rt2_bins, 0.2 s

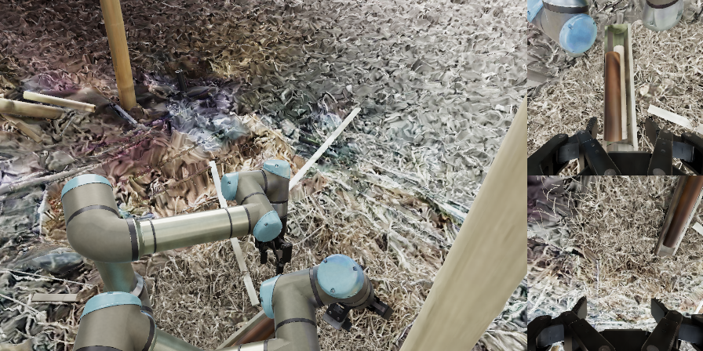R 373 -259 413, 50 -1 -86, 0 100 -1, 88. L 393 45 235, -36 -26 -90, 10 94 -32, 69. Camera -211 -458 1352, 54 48 -69, 66 -75 0

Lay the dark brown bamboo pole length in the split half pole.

1 128 128 128 128 128 128 0 128 128 128 128 128 128 55
